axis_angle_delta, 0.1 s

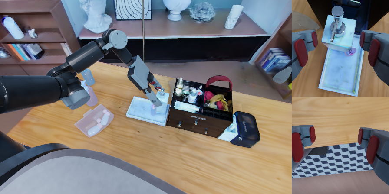R 334 -436 281, -2 -1 -100, -5 -100 1, 106. L 563 198 146, 19 -50 -85, -94 -35 -1, 106. Base. Head 27 52. Camera 73 36 790, 55 28 -79, 45 -89 -1

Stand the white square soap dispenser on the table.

right rotation: 0.38 -0.24 0.90 0.1; gripper: 10.4
left position: 0.2 -0.4 -0.8; rotation: 0.09 -0.24 -0.97 0.1
base: 0.0 0.0 0.0
head: -0.1 -0.1
